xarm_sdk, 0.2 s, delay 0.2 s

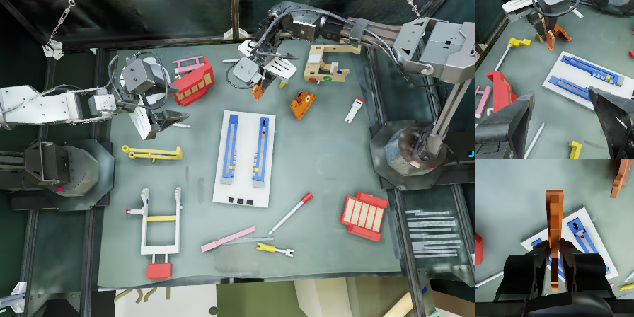R 190 -61 118, -27 14 -95, -66 -75 7, 8. L 98 138 241, 28 -78 -56, -93 -36 2, 62. Camera -204 20 861, 26 -1 -97, -6 -100 -1
right.set_servo_cartesian([190.4, -61.2, 117.5, 175.6, 17.1, -42.9])
right.set_gripper_position(107)
left.set_servo_cartesian([98.4, 137.5, 240.6, 177.6, -55.8, -67.1])
left.set_gripper_position(845)

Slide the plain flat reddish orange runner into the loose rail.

right.set_servo_cartesian([176.1, -68.0, 121.3, 176.6, 23.0, -25.6])
right.set_gripper_position(0)
left.set_servo_cartesian([98.4, 137.6, 240.6, 177.6, -55.7, -67.1])
left.set_gripper_position(850)
